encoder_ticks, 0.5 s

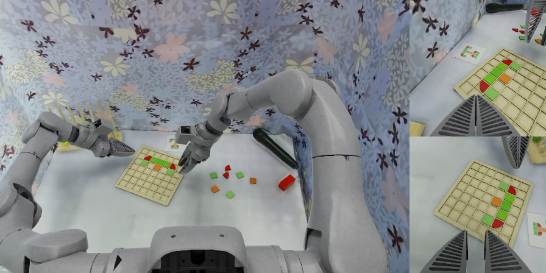R joints 49 -3 -157 -85 95 3 33, 511 57 77, -2 44 -90, 100 9 2, 32. L joints 28 53 42 -62 -20 8 -72, 605 262 53, 25 -65 -72, -94 -35 -1, 0. Camera -136 0 998, 66 -2 -75, -2 -100 2
2601,2015,258,1083,3133,2077,2429,32,2363,2652,2522,1347,1821,2142,1229,0

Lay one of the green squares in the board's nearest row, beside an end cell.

2559,1917,260,1139,2911,2059,2520,34,2363,2652,2522,1347,1821,2142,1229,0
